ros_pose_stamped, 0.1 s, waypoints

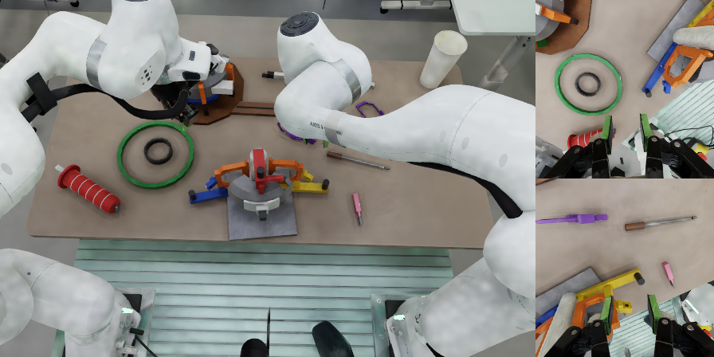R 371 -115 172, -7 -20 -98, -27 -94 22, 41. L 366 193 253, 0 0 -100, -70 -72 0, 38. Camera -150 0 1036, 44 0 -90, 2 -100 1
right_pose: {position: {x: 0.3710, y: -0.1147, z: 0.1718}, orientation: {x: 0.984, y: -0.139, z: -0.023, w: 0.107}}
right_gripper: {position: 0.0410}
left_pose: {position: {x: 0.3664, y: 0.1926, z: 0.2526}, orientation: {x: 0.926, y: -0.377, z: 0.001, w: 0.002}}
left_gripper: {position: 0.0378}

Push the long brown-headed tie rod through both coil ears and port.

right_pose: {position: {x: 0.3767, y: -0.1157, z: 0.1639}, orientation: {x: 0.973, y: -0.196, z: -0.018, w: 0.120}}
left_pose: {position: {x: 0.3664, y: 0.1927, z: 0.2527}, orientation: {x: 0.926, y: -0.377, z: 0.000, w: 0.003}}
